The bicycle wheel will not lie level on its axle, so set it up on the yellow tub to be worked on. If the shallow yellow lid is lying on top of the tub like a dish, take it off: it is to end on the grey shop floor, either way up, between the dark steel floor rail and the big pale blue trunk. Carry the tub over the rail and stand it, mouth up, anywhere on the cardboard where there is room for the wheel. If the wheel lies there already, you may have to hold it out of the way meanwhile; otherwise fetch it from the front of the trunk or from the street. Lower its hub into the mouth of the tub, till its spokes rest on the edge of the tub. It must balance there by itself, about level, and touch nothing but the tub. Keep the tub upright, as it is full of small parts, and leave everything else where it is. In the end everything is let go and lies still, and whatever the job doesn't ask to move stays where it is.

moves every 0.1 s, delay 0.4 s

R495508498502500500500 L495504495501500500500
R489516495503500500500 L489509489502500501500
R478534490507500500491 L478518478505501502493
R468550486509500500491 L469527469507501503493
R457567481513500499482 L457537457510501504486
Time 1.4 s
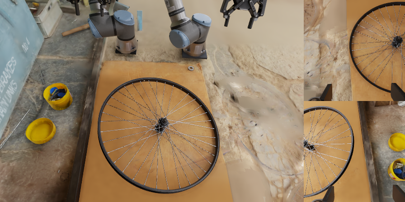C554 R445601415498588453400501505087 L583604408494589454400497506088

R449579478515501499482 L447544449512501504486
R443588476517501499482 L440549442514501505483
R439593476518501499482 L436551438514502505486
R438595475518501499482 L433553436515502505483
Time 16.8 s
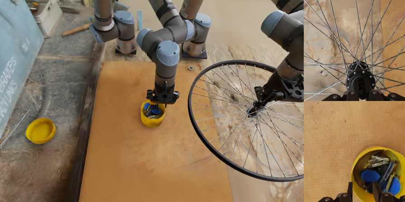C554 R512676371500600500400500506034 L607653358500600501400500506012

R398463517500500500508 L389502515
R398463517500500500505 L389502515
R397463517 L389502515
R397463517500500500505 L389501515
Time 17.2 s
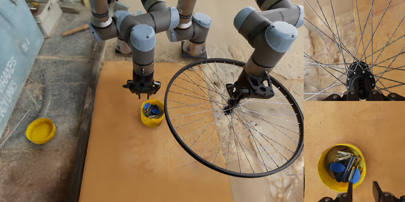C554 R486664375500600500400500506040 L578654361500600501400500506012

R397463517 L389501515
R397462516 L389501515
R397462516 L389502515
R398462516 L396502514
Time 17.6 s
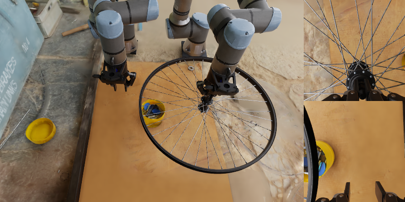C554 R464657378500600501400500506044 L555654365500600501400500506012

R398463516 L402502513
R405465516499500500506 L419502511
R411467515499500500506 L434501509
R427474512500500500506 L455501506
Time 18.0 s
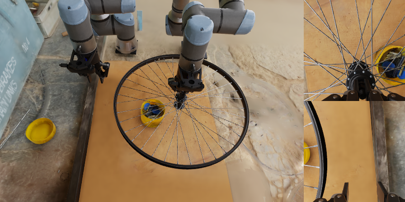C554 R436647382500600501400500506046 L525655369500600501400500506012

R440479510500500500506 L472500504
R460486507 L485500502
R475491504 L492499501
R487495502 L496499500
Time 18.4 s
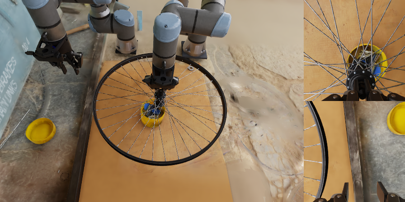C554 R417640385500600500400500506052 L509655371500600500400500506012

R494497501 L498499500
R497498501
hold
hold
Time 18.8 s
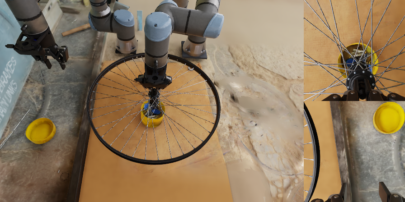C554 R407637387500600500400500506053 L506655372500600500400500506012

hold
hold
hold
L502507499
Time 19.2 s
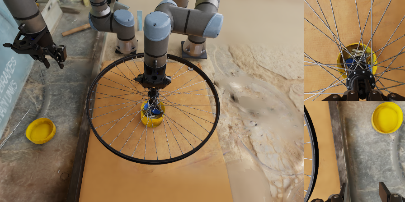C554 R407637387500600500400500506053 L506655372500600500400500505012

L504514499
L505520499
L505526500
L504527500
L503528500
L502527500
L502526500
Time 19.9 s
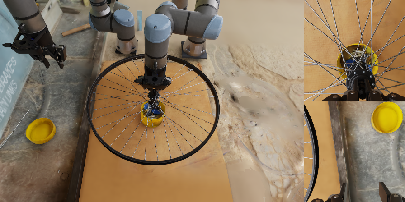C554 R407636387500600500400500506053 L506659371500600500400500505012

L502519500
L501513500
L501508500
L501505500
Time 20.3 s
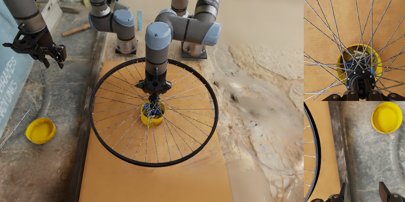C554 R407636387500600500400500506053 L507665371500600500400500505012

L501503500
L501502500
hold
hold
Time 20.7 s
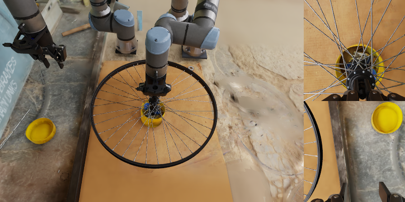C554 R407636387500600500400500506053 L507667371500600500400500505012

L500501500
L500502500
L500503500
L500503500
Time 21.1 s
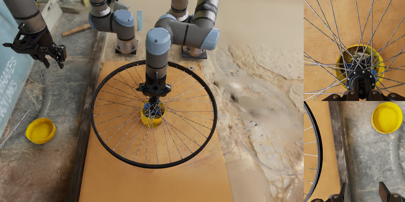C554 R407636387500600500400500506053 L507668371500600500400500505012

L500504500
L500504500
L500504500
L500503500
L500502500
L500500500
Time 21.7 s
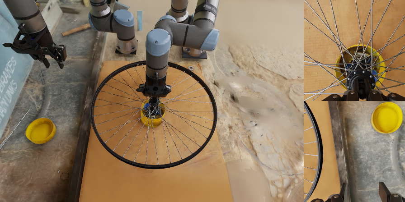C554 R407636387500600500400500506053 L507669371500600500400500505012

hold
hold
hold
L500500500500500500528
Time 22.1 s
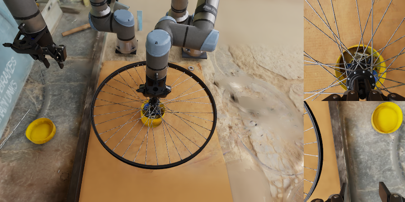C554 R407636387500600500400500506053 L507670371500600500400500505012

L500500500500500500528
L500500500500500500528
L500500500500500500528
L500500500500500500522
L500500500500500500507
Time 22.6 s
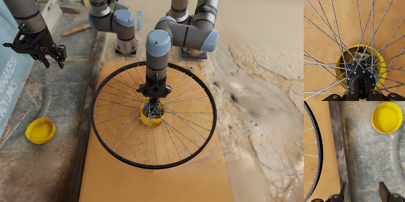C554 R407636387500600500400500506053 L507670371500600500400500505015

hold
hold
hold
hold
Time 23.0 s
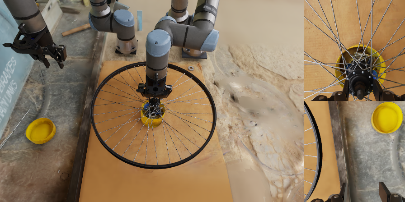C554 R407636387500600500400500506053 L507669371500600500400500505040

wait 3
L500493500
L500485500
L500469500500500500510
L500455500500500500510
L500437500500500500520
L500424500500500500520
L500421501500500500521
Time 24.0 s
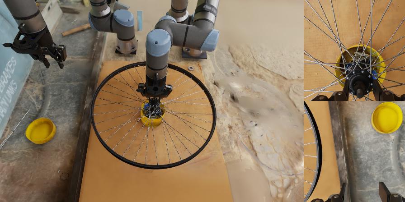C554 R407636387500600500400500506053 L507667371500600500400500505040

L500422501500500500517
L500435501500500500515
L500446501499500500511
L500463501499500500506
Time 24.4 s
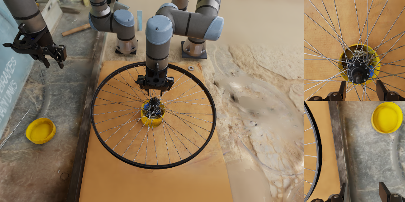C554 R407636387500600500400500506053 L507650371500600501400500505058

L500477501
L500487501
L500493501
L500496501
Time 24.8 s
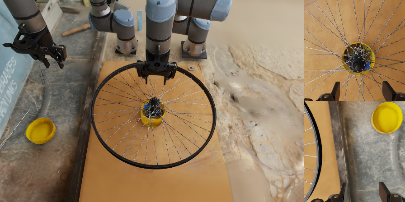C554 R407636387500600500400500506053 L507637371500600500400500505070

L500497501
L500498501
hold
hold
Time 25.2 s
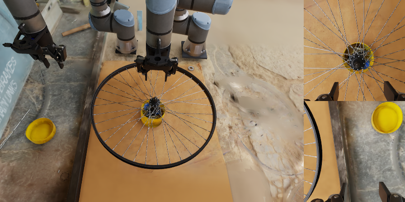C554 R407636387500600500400500506053 L507635371500600500400500505070

hold
hold
hold
hold
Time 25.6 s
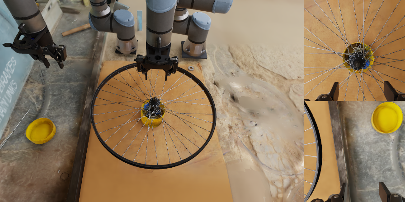C554 R407636387500600500400500506053 L507634371500600500400500505070

hold
hold
hold
hold
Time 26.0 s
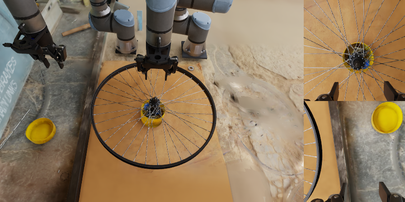C554 R407636387500600500400500506053 L507634371500600500400500505070

hold
hold
hold
hold
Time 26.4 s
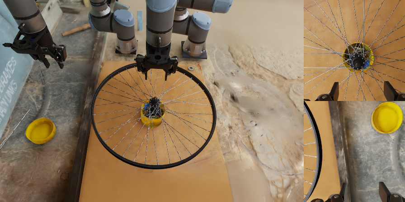C554 R407636387500600500400500506053 L507634371500600500400500505070

hold
hold
hold
hold
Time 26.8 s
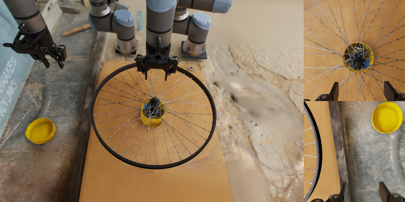C554 R407636387500600500400500506053 L507634371500600500400500505070

done
